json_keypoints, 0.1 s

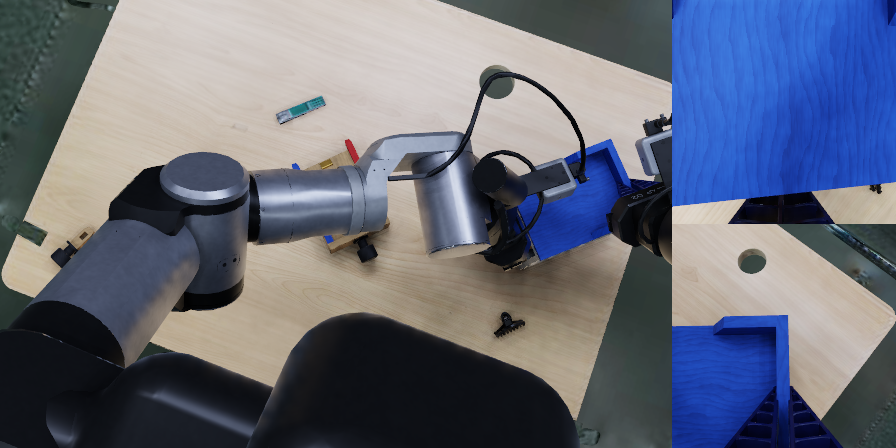R 454 -231 142, 43 39 -81, 66 -75 0, 9. L 365 -126 70, 17 -41 -90, -75 -65 15, 0. Camera 118 24 1226, 15 6 -99, 35 -94 0
{"right": {"points": [401.9, -277.5, 239.3, 444.2, -220.1, 141.8, 463.5, -241.9, 141.7]}, "left": {"points": [344.8, -76.7, 177.6, 357.9, -132.4, 71.7, 372.9, -119.5, 68.6]}}

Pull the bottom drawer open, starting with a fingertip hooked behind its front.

{"right": {"points": [401.9, -277.5, 239.3, 447.2, -223.5, 141.7, 460.5, -238.5, 141.7]}, "left": {"points": [340.7, -68.9, 172.5, 351.5, -121.1, 64.5, 366.4, -108.1, 61.6]}}
